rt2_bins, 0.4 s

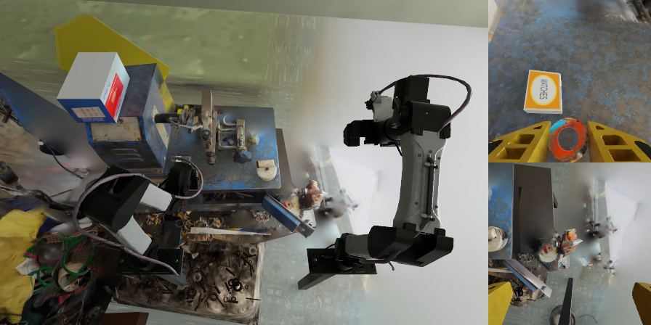R 277 -345 572, 46 4 -89, 3 -100 -3, 93. L 331 221 280, 80 0 -60, 0 -100 -1, 27. Camera -163 -9 1193, 50 1 -86, 0 -100 -1

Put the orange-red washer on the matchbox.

0 128 128 128 128 128 128 1 138 149 144 130 133 130 195
